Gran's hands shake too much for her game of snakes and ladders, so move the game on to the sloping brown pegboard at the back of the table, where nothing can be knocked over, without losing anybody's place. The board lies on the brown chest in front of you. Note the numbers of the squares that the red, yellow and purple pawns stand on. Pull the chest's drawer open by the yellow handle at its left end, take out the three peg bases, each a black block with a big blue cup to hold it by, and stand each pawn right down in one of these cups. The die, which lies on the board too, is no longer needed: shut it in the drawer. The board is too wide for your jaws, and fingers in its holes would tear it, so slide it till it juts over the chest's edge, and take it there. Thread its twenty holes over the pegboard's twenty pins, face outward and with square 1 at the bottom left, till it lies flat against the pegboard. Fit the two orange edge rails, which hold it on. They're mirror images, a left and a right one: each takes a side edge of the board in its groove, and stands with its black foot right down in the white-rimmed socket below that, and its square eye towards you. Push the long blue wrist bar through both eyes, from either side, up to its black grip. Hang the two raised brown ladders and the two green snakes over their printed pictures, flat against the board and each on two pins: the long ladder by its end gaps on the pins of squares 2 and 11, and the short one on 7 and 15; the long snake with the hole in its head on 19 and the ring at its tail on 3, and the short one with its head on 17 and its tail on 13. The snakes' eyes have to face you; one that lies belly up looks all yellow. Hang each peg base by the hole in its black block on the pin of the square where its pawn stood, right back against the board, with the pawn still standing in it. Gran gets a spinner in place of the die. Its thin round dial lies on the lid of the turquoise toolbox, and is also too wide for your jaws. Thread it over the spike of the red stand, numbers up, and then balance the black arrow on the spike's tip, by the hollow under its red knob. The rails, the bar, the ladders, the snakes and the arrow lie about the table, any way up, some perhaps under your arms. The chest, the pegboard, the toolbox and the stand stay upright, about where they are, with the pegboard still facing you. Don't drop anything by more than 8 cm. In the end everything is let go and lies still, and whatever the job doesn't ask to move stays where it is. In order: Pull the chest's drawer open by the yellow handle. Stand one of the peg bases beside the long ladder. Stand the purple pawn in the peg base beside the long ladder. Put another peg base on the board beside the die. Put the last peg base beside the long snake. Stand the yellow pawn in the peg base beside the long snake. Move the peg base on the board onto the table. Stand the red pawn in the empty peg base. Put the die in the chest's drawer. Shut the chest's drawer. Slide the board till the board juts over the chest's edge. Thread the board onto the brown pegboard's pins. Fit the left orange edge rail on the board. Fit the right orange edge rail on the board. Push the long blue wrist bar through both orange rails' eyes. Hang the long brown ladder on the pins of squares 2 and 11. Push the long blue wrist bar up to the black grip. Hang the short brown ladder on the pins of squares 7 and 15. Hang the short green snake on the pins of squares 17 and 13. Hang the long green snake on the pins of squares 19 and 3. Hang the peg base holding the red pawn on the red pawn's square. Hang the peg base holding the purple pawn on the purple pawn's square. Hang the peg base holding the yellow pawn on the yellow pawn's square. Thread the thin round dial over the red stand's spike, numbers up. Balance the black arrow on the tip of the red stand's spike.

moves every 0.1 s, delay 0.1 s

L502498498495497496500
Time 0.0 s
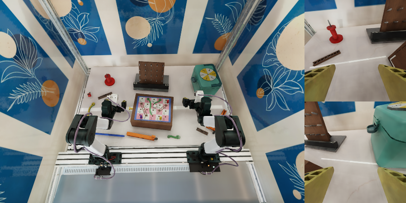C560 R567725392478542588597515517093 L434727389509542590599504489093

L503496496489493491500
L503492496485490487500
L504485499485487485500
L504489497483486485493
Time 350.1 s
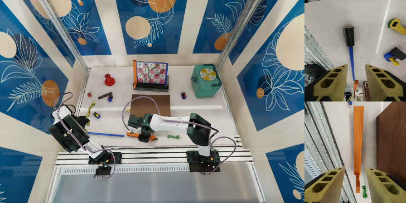C560 R486731323487599502521500598045 L390734335520598499509499600037

L511498490498501494500
L512497489497501494500
L512496489497501494500
L512496488497501494500
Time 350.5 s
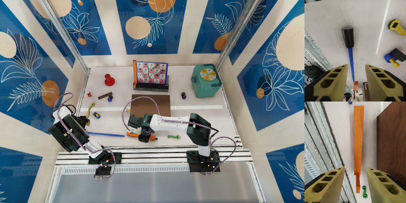C560 R486731323487599502520500598045 L390735335520598499509499600037

L512496488497501494500
L512496488497501494500
L512496488497501494500
L512495489497501494500
L512495489497501494500
L512495489497501494500
L512495489497501494500
L512495489497500494500
R495505503501500501500 L511495489497500494500
R490510505501500503500 L511495489497500494500
R490516505501500503500 L512495490497500494500
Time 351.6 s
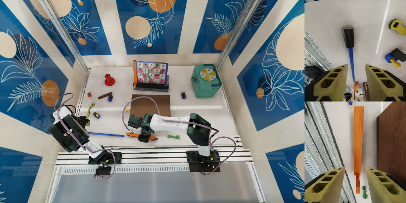C560 R486731323487599502520500598045 L390735335520598499509499600037

R493520505 L512495490497501494500
R495520505 L512495490497501494500
R495516505 L512495490497501494500
R494512505 L512495490497501494500
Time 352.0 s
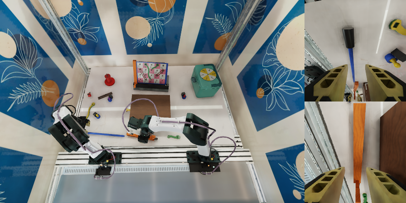C560 R484737324486599503520500598045 L390735335520598499509499600037

R497510503 L512495490497500494500
R499510503500500500500 L512495490497500494500
R502511502499501498500 L510496491497500495500
R502511502 L509496491497500496500
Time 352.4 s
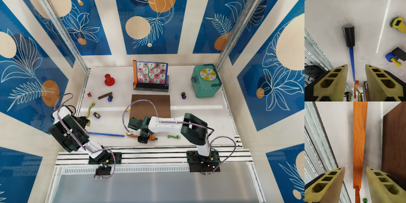C560 R483740324485599503519500598045 L390735334521598499509499600037

R503510502499501498500 L509496492497500496500
R503507503 L509496492497500496500
R501505503 L509496492497500496500
R501504503 L508496492497500496500
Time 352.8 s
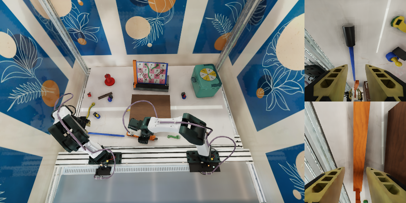C560 R484742323487599502519501598045 L391735334522598499510499600037

R501504504 L508496492497500496500
R501503503 L507496494498500497500
R501503503 L506497495499500497500
R501503503 L505497495
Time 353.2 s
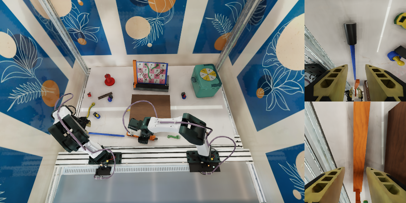C560 R484742323487599502519501598045 L392734333523597498510500600037

R501503504 L505497495
R501503503 L505497495
R501502503 L505497495
R501501503 L505497495
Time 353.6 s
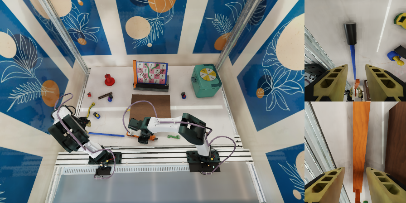C560 R484743324487599502519501598045 L392734333523597498510500600037

R501501503 L505497496
R501501503 L504497497
R501501503 L504498497
R501501503 L503498497
R500501502 L503498497
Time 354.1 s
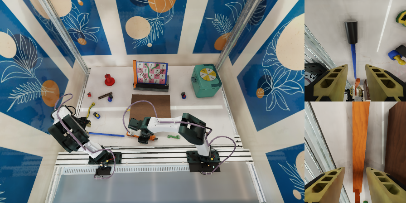C560 R484743324487599502520501598045 L392734333524597497510500600037

L503498498
L503498497
L503498497
L503498497
L503498497
L503498497
L503498498
L502498498
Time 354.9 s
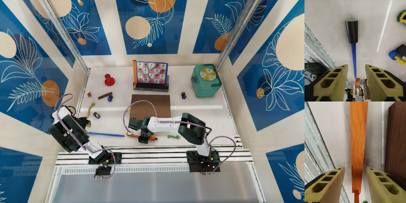C560 R485743324487599502520501598045 L392734332525597497510501600037

L502498499
hold
hold
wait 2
R499499501500500500460
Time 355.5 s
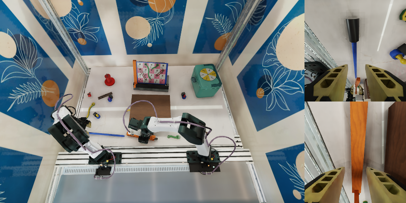C560 R485743324487599502520501598045 L393734332526597497510501600037

R499499501500500500460
R499499500500500500477
R499499500500500500479
R500499500500500500479
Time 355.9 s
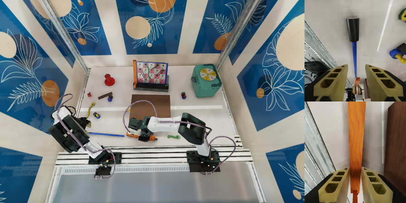C560 R485743324487599502520501598022 L393734332525597497510501600037

R500499500500500500479
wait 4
R500486499
R500474497
R496458497501500502490
R496446497502500503490
R489434503505501510490
R483424507508502516490
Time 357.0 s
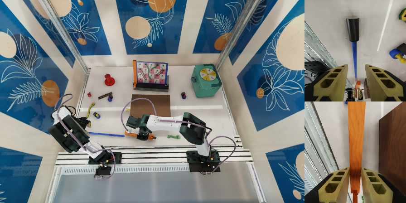C560 R482736325486599502520500598022 L393734332525597497510501600037

R479422514511504521490
R477424520513506523490
R480430526514509524490
R479432533515511525490
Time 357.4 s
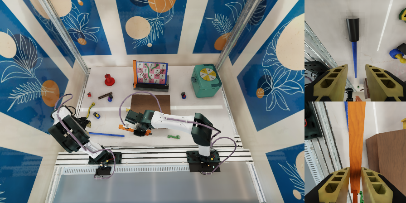C560 R476719328470595509521498598022 L393734332525597497510501600037

R478431539516513527490
R479427546518515529490
R483437537515513525490
R485435538515513526490
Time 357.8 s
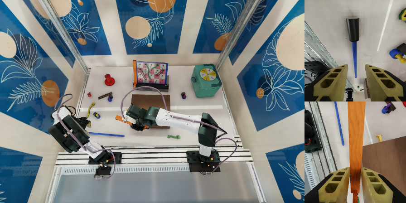C560 R472708336457588521530492595022 L393734332525597497510501600037

R487433540516514527490
R490429547517517529490
R494438538514514524490
R497439539514515524490
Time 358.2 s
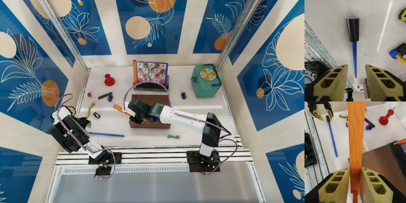C560 R468698347445576534540488591022 L393734332525597497510501600037

R502439541515516524490
R505435547517519527490
R512430552518521529490
R509438539515517525490
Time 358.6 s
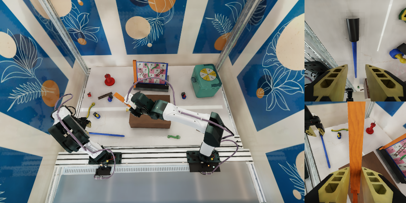C560 R468690358441565548552486584022 L393734332525597497510501600037

R511437539515517525490
R514438538515517525490
R520438541516518525490
R522440537515517524490
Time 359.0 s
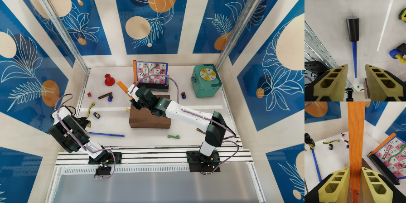C560 R471683369440552561564486575022 L393734332525597497510501600037

R524438536515518524490
R526438535516518525490
R527440532515517523490
R532443533515518523490
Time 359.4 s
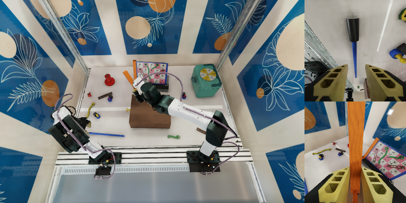C560 R476677380444540572575488565022 L393734332525597497510501600037

R535443534516518523490
R535445531515518523490
R539447530515518523490
R541448529516519523490
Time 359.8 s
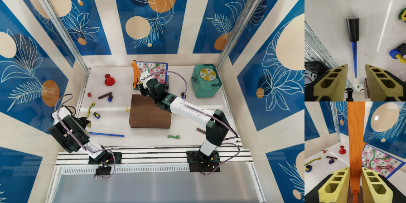C560 R484673391451529582584491553022 L393734332525597497510501600037

R542451528516518522490
R544455528515519521490
R546458527515519520490
R547464526515519519490
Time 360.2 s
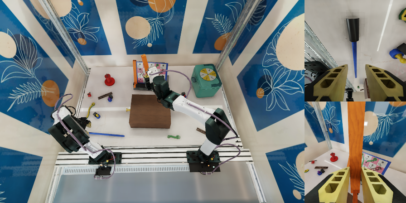C560 R493671400460520590591495541022 L393734332525597497510501600037

R536469518513515516490
R536476517512514515490
R536482518511514514490
R541491522510516513490
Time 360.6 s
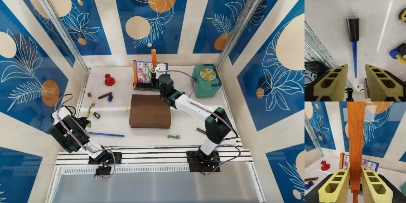C560 R504668408473509596596501527022 L393734332525597497510501600037

R534491518508514511490
R532497516507513510490
R532501515507513509490
R537507518506514509490
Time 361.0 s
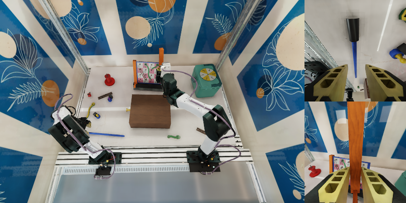C560 R513671414483507598599503517022 L393734332525597497510501600037

R532504514506512508490
R529507512505511507490
R526508510505510507490
R528514512504511506490
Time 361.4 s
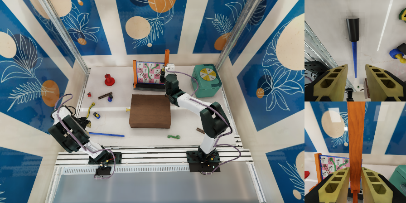C560 R521679419491508599600503508022 L393734332525597497510501600037

R525511509504510506490
R522514507502509504490
R519516506502508504490
R519520507501508503490
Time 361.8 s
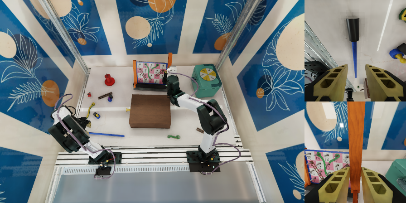C560 R527689422498513599600501502022 L393734332525597497510501600037

R517514505502507504490
R515513504502507503490
R512508502503506503490
R510507502503506503490
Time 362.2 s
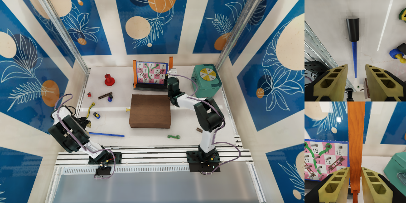C560 R530699424501519598600498499022 L393734332525597497510501600037

R510503502503505504490
R510501502503505504490
R510499501504505504490
R508501501503505504490
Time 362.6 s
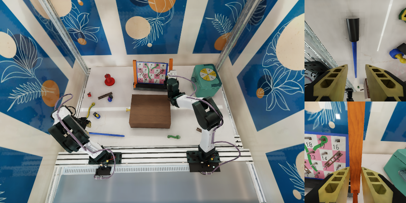C560 R531704424502522598600497498022 L393734332525597497510501600037

R507502500503505503490
R507500500503505503490
R507499500504505503490
R508500500504505503490
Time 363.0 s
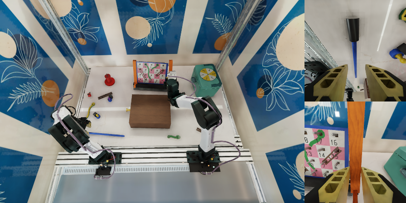C560 R531707424503524597600496498022 L393734332525597497510501600037

R508500500504505503490
R508496500504505504490
R507490501505505504490
R507488501506505504490
